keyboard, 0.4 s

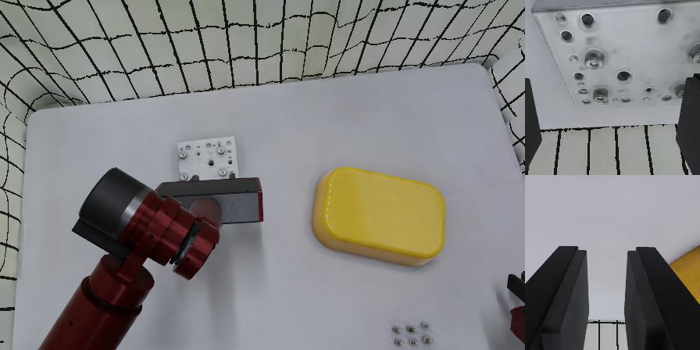R 462 641 13, -13 79 60, -98 -1 -21, 14. L -64 611 177, -3 87 50, -100 0 -7, 53. Camera 720, 3 95 30, 100 -3 0

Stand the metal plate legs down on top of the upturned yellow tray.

R> x1 L> d5 f19 w17 i11 j1 x19
